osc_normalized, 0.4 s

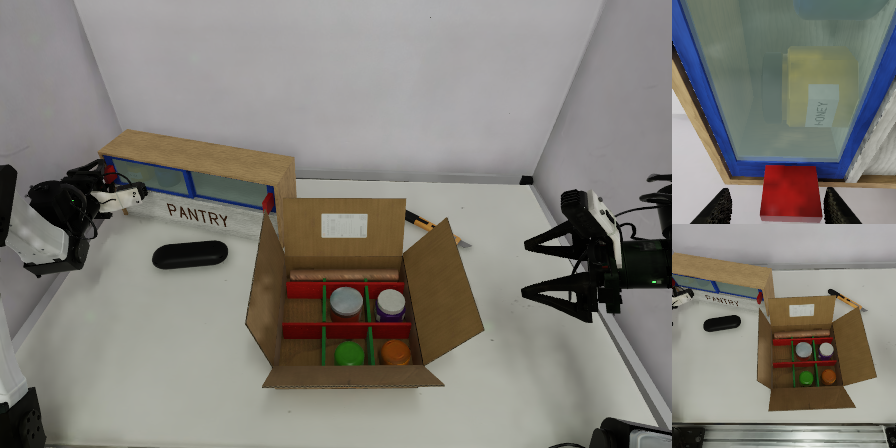R 190 -279 274, 30 85 -42, -94 33 0, 85. L 551 495 141, 100 2 2, 2 0 -100, 57. Camera -183 -18 678, 74 0 -67, 2 -100 2

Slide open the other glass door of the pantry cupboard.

[0.000, 0.000, 0.000, 0.000, 0.000, 0.000, -0.81, 0.000, 0.002, 0.002, 0.000, 0.000, 0.000, -0.23]
